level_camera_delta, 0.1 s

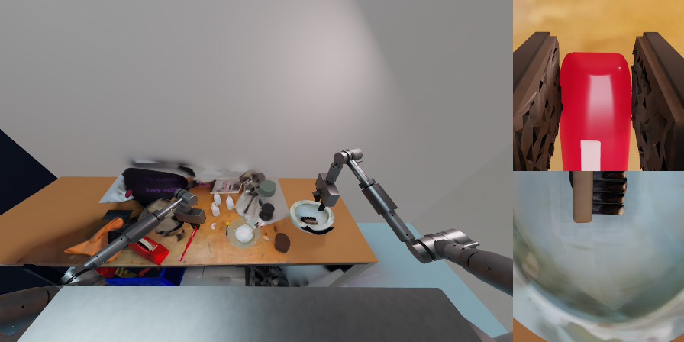R 340 620 479, 0 100 0, 3 0 100, 53. L -356 814 458, 1 100 1, 99 0 -14, 19. Base. Camera 832, 1 64 77, 100 -1 0

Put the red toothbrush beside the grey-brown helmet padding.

R500500500500500500499 L500500500500500500481 B500500500
